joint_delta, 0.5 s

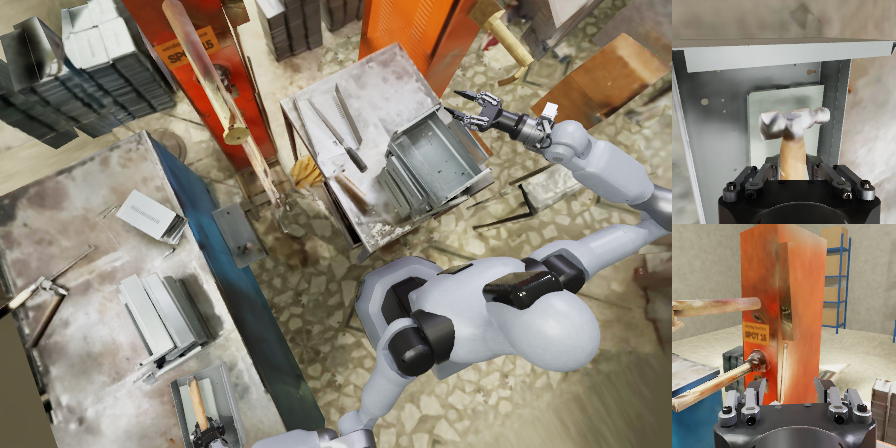R joints -101 -2 88 125 102 -23 -1, 518 -184 422, 81 56 -17, 56 -83 0, 56. L joints 107 -51 -121 -71 -152 -5 -75, 1 895 50, 34 44 -83, 7 87 49, 29. Camera 215 306 1267, 16 -7 -99, -43 -90 0

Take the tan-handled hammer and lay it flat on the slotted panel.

R500500500500500500500501 L473500510522519520506471
